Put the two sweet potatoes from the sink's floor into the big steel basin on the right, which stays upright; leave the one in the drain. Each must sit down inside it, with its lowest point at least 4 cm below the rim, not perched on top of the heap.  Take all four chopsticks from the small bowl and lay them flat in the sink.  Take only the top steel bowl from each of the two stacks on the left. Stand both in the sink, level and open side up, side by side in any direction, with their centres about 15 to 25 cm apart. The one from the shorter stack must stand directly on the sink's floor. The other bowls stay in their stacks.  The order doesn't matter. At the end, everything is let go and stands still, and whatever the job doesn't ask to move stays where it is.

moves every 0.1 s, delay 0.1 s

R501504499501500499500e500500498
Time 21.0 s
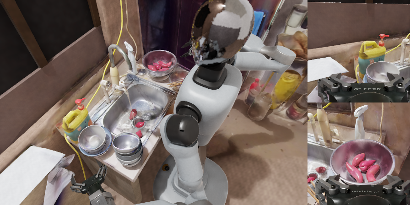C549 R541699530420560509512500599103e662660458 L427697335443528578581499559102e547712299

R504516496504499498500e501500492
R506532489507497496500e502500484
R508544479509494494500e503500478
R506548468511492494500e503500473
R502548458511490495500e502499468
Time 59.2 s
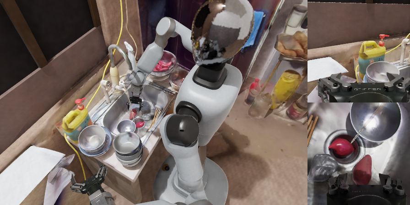C549 R462786472484597483401485503071e521641509 L427697335443528578581499559102e547712299

R496515498
R496514499
R497511499
R498507499500500500460
R498505499500500500460
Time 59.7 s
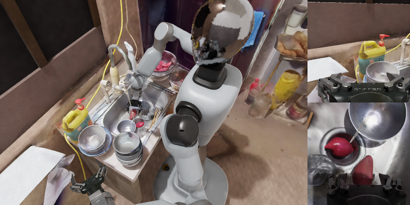C549 R461792471485597483401485503062e519646507 L427697335443528578581499559102e547712299

R498503500500500500460
R500499500500500500460
R500499500500500500460
R500499500500500501460
R500493500
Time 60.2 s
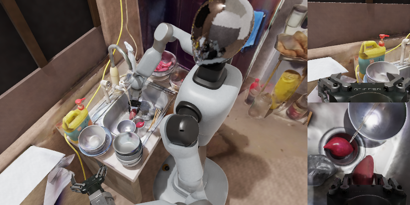C549 R460792471484597483401485503048e519646507 L427697335443528578581499559102e547712299

R501487500
R500483501
R500483501
R500483500499500500490
R500483500
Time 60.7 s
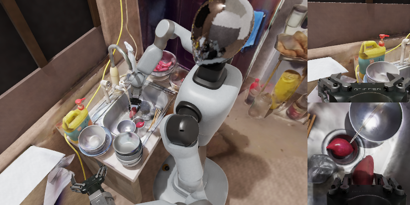C549 R461786471484597483401485503048e520641508 L427697335443528578581499559102e547712299

R500483500499499501490
R501483499
R501489500
R500495500
hold
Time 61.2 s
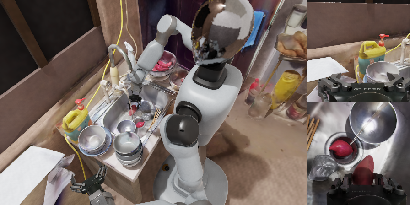C549 R462781471484597481401484502048e524636510 L427697335443528578581499559102e547712299

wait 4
R499493505e504495503
R499473518500499500490e514482508
R498446535501496501490e529465514
R499420550503494501490e544451517
R505401557505493502490e558445516
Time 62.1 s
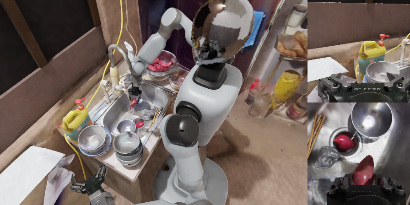C549 R463762484487597482401486496048e535625514 L427697335443528578581499559102e547712299

R513389559507491503490e571446513
R524386557508490502490e578453509
R531391552510491503490e580464503
R534402547511492503490e576475499
R535419537511493502490e565487497
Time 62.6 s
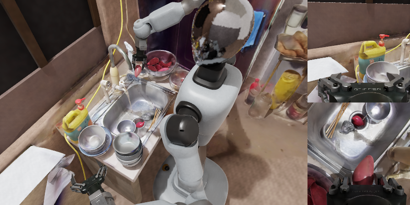C549 R477709512487599496403486478048e567605519 L427697335443528578581499559102e547712299

R528438529510494503490e550495497
R518463516506496502490e532499497
R507485506e512500499
R501497501
hold
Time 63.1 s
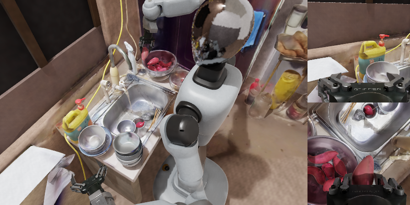C549 R484692521485599504405486471048e584604520 L427697335443528578581499559102e547712299

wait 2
R505520509500501500490e503508504
R519565524501503501490e510523510
R538603527500503499490e516536514
R544593513498502497490e515532511
R524546501498501498490e507515505
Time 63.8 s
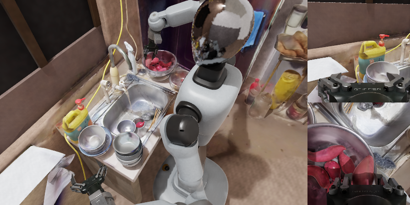C549 R494721530484598506405486473048e588611523 L427697335443528578581499559102e547712299

R506511499
hold
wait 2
R498506499
R496511498
R498509498
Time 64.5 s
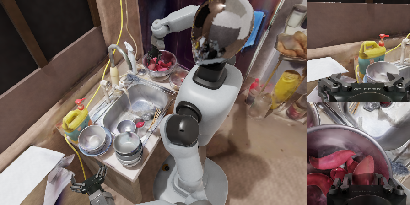C549 R495726529484599505405486474048e588614524 L427697335443528578581499559102e547712299

R500505500500500500515
R500503501500500500515
R500502500500500500514
R500501500500500500505
R501495501500500500509
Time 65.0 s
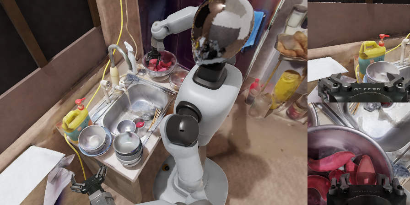C549 R495727529484599506405486473062e588614524 L427697335443528578581499559102e547712299

R501489500500500500508
R501485500500500500506
R501484499
R501484500
R501484499
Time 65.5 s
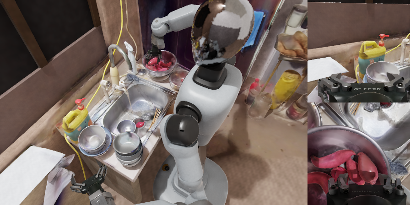C549 R496721529484599506405486473069e590613523 L427697335443528578581499559102e547712299

R501485499
R501485499
R501491500
R500496500
hold
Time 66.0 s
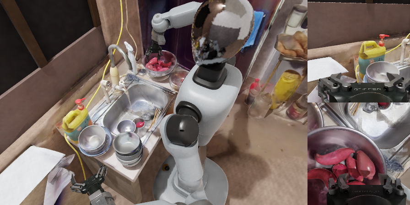C549 R496716530484599506405486473069e592611522 L427697335443528578581499559102e547712299

hold
R499480499e502493497
R498443498e507481490
R496431500e509477488
R495457503e505486492
R499488502
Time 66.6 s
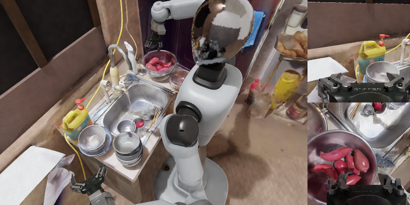C549 R495696529484598506405486473069e594606519 L427697335443528578581499559102e547712299

hold
hold
hold
L499500500498501500500e499498496
L497500500494503502500e496490485
L495501501489506503500e492479471
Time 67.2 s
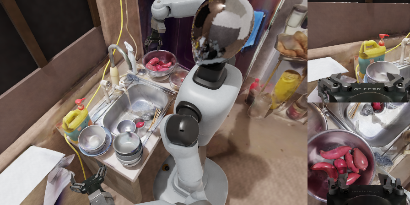C549 R496696529484599506405486473069e595605519 L426696335444530578582502558102e545708294

L492502503484510504500e486468459
L491503508480514505500e478458452
L490505514478517506500e471449450
L492509522477520506500e464441453
L495514529478523505500e456437459
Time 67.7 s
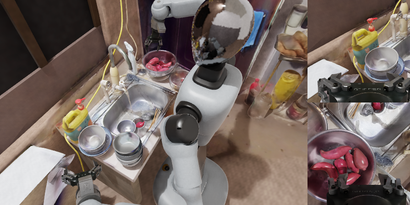C549 R496696529484599506405486473069e595605519 L421698340460552575592527530102e533688275

L501520536480526504500e449436468
L506526541482527502500e444438478
L513530544485527500500e442444488
L519531543488526499500e444452498
L522532538490523498500e449462504
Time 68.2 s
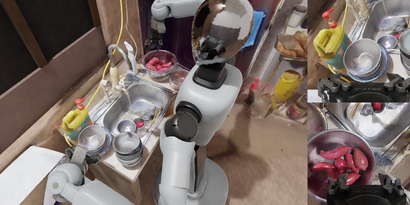C549 R496696529484599506405486473069e595605519 L424709361492573568592532476102e509661263

L523529532493519498500e457471508
L520522524496515498500e468480508
L513514514498509498500e481489506
L505506505499503499500e492496503
L501502500
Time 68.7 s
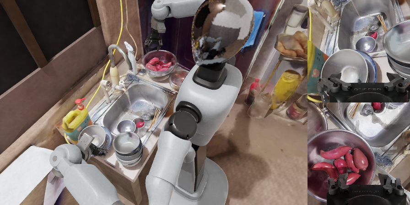C549 R496696529484599506405486473069e595605519 L432719371509577563585527455102e493650265

hold
hold
hold
L502503501500500501460
L504506502500500501460
L506509503500500501460
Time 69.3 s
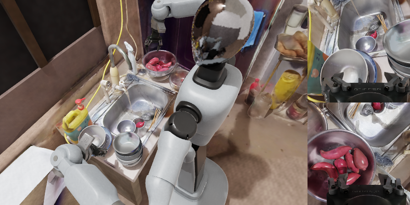C549 R496696529484599506405486473069e595605519 L432719372508577563585528455073e493650265

L505509503499500502460
L504509503499500502468
L503509504500500501480
L502508502500500500493
L502506502
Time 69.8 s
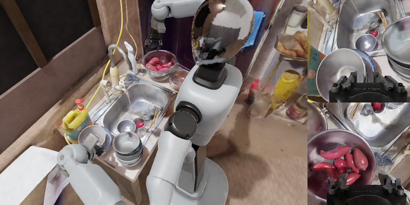C549 R496696529484599506405486473069e595605519 L433724373506578562584530455030e494650265

L501505503500501501470
L501506502500501501470
L502504502500500500480
L501502501
L502502500
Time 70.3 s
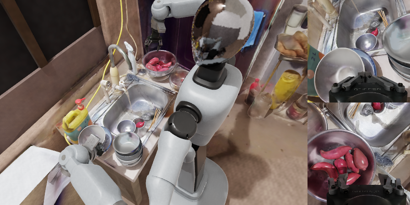C549 R496696529484599506405486473069e595605519 L433725374505578563584531455002e494649265

L502501500
L502495500
L502489500
L500487500
L500485500499501502498
L502484500498501503498
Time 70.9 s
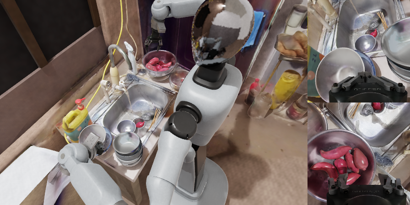C549 R496696529484599506405486473069e595605519 L434721373506579561584529454002e494650265

L502483501497501504498
L503484501497500504498
L503483501498500505498
L504483500497501505498
L503488501498501503498
